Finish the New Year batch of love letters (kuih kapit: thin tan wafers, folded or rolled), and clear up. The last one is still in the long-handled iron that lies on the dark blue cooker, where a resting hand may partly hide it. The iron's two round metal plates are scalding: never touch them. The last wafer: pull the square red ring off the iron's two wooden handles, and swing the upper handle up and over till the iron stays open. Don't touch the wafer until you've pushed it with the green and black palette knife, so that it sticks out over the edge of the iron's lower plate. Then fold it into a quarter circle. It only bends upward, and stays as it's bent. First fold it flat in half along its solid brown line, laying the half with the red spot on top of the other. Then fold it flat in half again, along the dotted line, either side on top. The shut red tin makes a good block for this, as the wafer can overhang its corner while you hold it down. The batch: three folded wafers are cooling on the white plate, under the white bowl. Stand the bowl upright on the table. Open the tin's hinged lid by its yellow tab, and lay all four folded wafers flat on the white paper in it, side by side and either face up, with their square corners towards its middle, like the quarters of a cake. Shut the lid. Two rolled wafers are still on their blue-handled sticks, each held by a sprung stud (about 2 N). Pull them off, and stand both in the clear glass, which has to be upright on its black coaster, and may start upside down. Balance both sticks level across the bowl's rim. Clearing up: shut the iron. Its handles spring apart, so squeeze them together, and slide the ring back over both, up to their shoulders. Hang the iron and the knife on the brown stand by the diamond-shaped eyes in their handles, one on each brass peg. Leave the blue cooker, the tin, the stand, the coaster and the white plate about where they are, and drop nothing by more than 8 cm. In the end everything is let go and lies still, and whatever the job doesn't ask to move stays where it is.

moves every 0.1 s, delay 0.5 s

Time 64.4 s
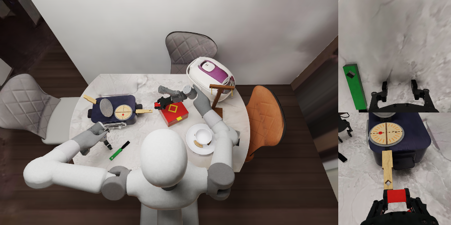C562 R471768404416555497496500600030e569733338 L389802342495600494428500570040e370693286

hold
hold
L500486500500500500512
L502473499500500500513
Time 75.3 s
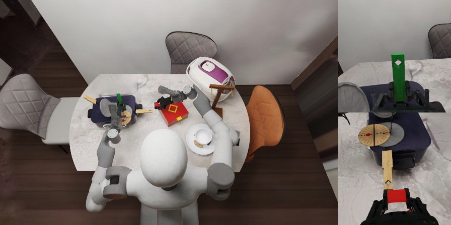C562 R471768404416555497496500600030e569733338 L415752404496512599600502504021e398765265

L500497500
L500497500
L500498500
L500498501
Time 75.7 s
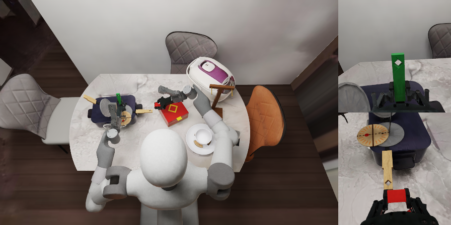C562 R471768404416555497496500600030e569733338 L415750403496513599600502504021e398765265

L499498501
L499498500
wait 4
R512495498498506494490 L501488500499503502490
R525489496496512487490 L502477500497506504490
R535473491497517487490 L508477501492514510490
R537460488498520490490 L515485502488520514490
R538462476500519498490 L518490500485521515490
R535468466503517505490 L521494497483521514490
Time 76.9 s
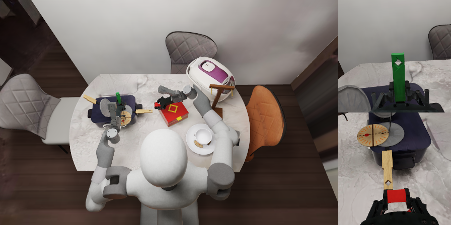C562 R472768404417556498498501600030e571733337 L415749403497513599600502503021e396764266

R540485459504515509490 L521498490482521513490
R542494457506512512490 L518502485481519512490
R550506466505509511490 L512508477479517512490
R555511474505507509490e548489422 L507511470479517512490
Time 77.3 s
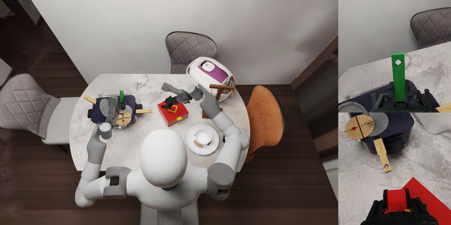C562 R485757399429569515525505597030e585731331 L421744403517528594597514479021e385754272

R560512487504506505490e542470434 L497518461479516513490e487454505
R562513494502503501490 L491525455478514513490
R559509501500501498490 L485530453480512513490
R558507505499501496490 L486532453482512513490
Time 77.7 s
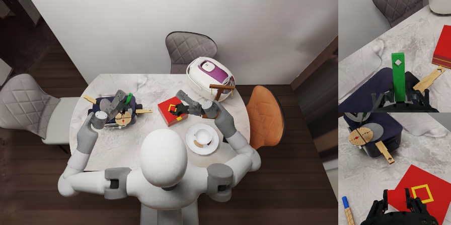C562 R501749385425556534543503590030e601740308 L430746396536558573582519445021e374735282

R545501502498500495490 L486538454484512514490
R535500499496499494490e505481494 L489541456486512513490
R517499499498499496490e501494498 L492546459487514514490
R506499502 L495549462488516514490
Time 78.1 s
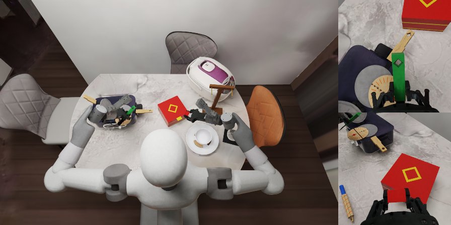C562 R527752379423548541547500588030e616729283 L429757376535585538561510421020e369718284

L503548471491519512490
L508545480494522511490
L509537489497520507490
L507529495498517504490e503501513
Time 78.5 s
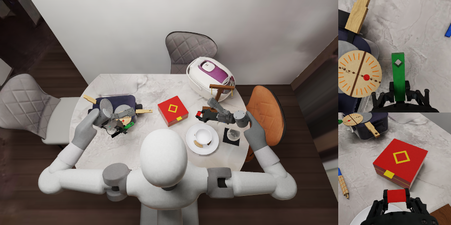C562 R540751379425554539546500589030e620720279 L423772360522596517547504412020e368715283

L502526498499508502490e501497509
L499523501
L499516501
L500511499
